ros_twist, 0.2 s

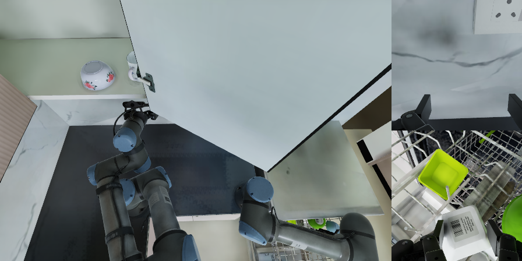R -168 -735 -296, 52 37 -77, 66 -75 8, 52. L 374 221 317, 86 -2 -52, -3 -100 0, 88. Camera -196 -12 1069, 50 -1 -86, -3 -100 0

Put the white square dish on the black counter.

right_twist: {linear: {x: -0.026, y: 0.003, z: 0.080}, angular: {x: 0.00, y: 0.00, z: 0.00}}
right_gripper: {position: 0.033}
left_twist: {linear: {x: 0.000, y: 0.000, z: 0.000}, angular: {x: 0.00, y: 0.00, z: 0.00}}
left_gripper: {position: 0.088}
